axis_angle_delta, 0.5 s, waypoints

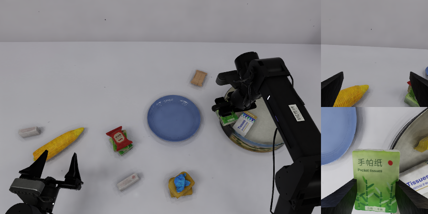R 408 -211 115, 10 18 -98, 36 -92 -13, 45. L 239 284 142, 99 -11 1, -11 -99 9, 88. Camera 16 -1 788, 52 1 -86, 2 -100 0

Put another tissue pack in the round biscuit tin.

right position: -0.7 -6.3 -2.3; rotation: 0.10 0.00 1.00 10.7; gripper: 4.1
left position: 0.0 0.0 0.0
